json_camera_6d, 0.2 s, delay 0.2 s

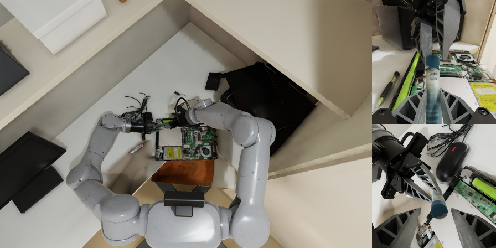R -93 9 1169, -74 27 62, 54 -32 78, 37. L -134 21 1202, 95 6 30, 5 93 -36, 14. Camera 1232, 1 -31 -95
{"right": {"position": [-0.093, 0.009, 1.169], "rotation": [-0.410, -0.908, -0.088, 0.537, -0.318, 0.781], "gripper": 0.037}, "left": {"position": [-0.134, 0.021, 1.202], "rotation": [0.304, -0.357, -0.883, 0.051, 0.932, -0.359], "gripper": 0.014}}

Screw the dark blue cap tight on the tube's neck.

{"right": {"position": [-0.058, -0.004, 1.142], "rotation": [-0.410, -0.908, -0.087, 0.539, -0.318, 0.780], "gripper": 0.037}, "left": {"position": [-0.123, -0.036, 1.213], "rotation": [0.505, -0.380, -0.775, 0.137, 0.922, -0.362], "gripper": 0.000}}
